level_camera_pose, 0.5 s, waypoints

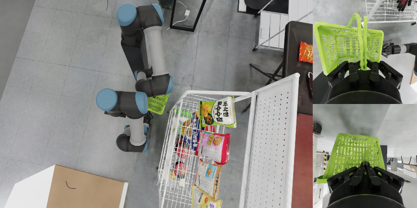R -80 1699 200, 20 27 94, -98 5 19, 1. L -9 1508 347, -8 97 -24, -31 -25 -92, 0. Camera 1875, 0 99 16, 100 0 0
R480925300520527594402505519001 L498877337492597476469475408000

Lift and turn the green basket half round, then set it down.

R481925302521526594402505520000 L502877336488598487434482427000
